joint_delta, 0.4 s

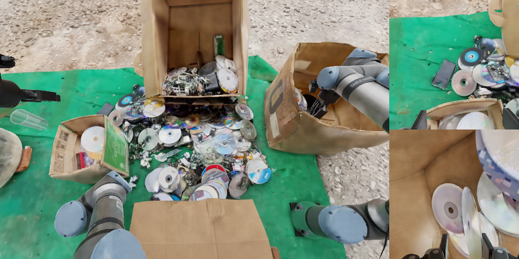R joints -87 -105 -100 -91 105 -63, 440 -515 131, -44 23 -87, 76 -41 -50, 42. L joints -44 -53 -110 -87 70 41, 372 533 406, 47 -1 -88, 0 -100 2, 88. Camera 58 28 889, 39 2 -92, 2 -100 -1

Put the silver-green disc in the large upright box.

R501499498501500501529
